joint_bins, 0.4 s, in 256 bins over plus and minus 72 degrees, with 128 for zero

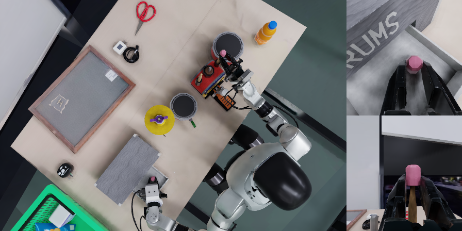R joints -14 -14 3 2 15 -26 -4, 373 -178 244, 85 4 53, 5 -100 0, 18. L joints 29 57 21 8 -29 4 -57, 200 313 31, 63 -44 -64, -57 -82 0, 18. Camera 257 149 1194, 7 -6 -100, -66 -75 0

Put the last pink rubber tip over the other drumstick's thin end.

128 130 128 134 127 122 129 0 141 136 144 111 117 142 128 0
